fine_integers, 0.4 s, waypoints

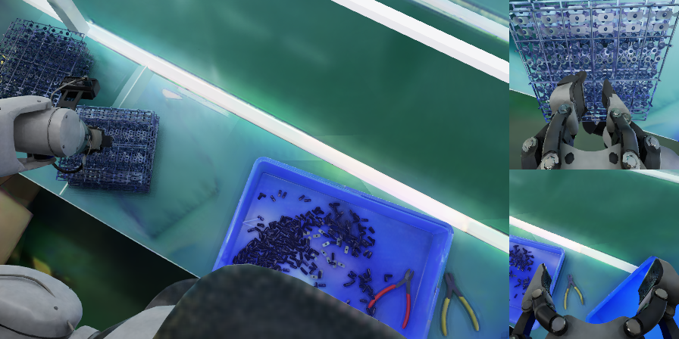R 461 -441 299, 75 33 -57, 39 -92 -2, 121. L 272 470 105, 23 11 -97, 42 -91 0, 18. Camera 181 38 977, 22 12 -97, 49 -87 0
46141,-44088,29876,-25634,-5100,-13421,12060,27157,46990,10547,-29916,-6559,-3810,1777

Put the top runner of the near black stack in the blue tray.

46141,-44088,29876,-25634,-5100,-13421,12060,27031,47119,8956,-29911,-6600,-3746,0
